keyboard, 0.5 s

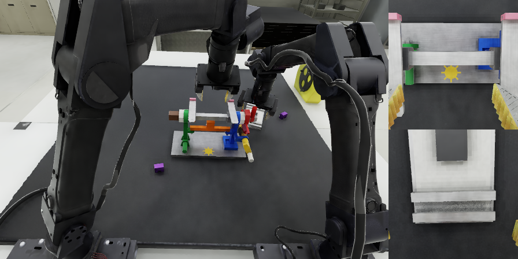R 244 459 632, 7 97 25, 92 3 -38, 87. L 66 303 491, 0 94 35, 100 0 -1, 64. Camera 522, 2 65 76, 100 -4 0

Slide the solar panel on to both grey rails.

L> x1
